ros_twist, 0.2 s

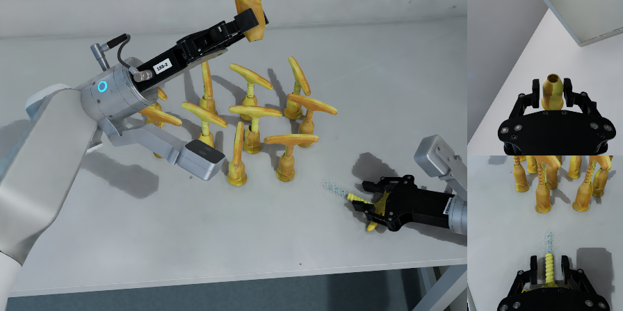R 587 -218 31, 43 77 -47, 87 -48 0, 31. L 586 -20 413, 12 -83 54, 68 -32 -66, 29. Camera 149 1 870, 52 -1 -85, -1 -100 1

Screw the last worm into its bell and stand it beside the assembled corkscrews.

right_twist: {linear: {x: 0.003, y: 0.002, z: -0.052}, angular: {x: 0.00, y: 0.00, z: 0.00}}
right_gripper: {position: 0.032}
left_twist: {linear: {x: 0.000, y: 0.000, z: 0.000}, angular: {x: 0.00, y: 0.00, z: 0.00}}
left_gripper: {position: 0.000}
